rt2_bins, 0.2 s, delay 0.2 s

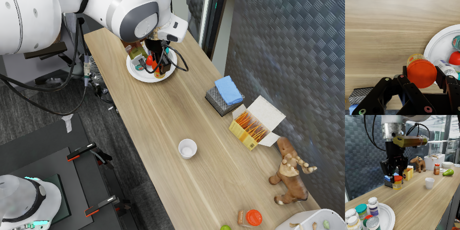R 557 202 167, 1 1 -100, -2 100 1, 51. Camera 376 -274 813, 19 40 -90, 90 -44 0

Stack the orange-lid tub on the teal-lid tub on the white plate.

0 145 163 123 128 128 128 224
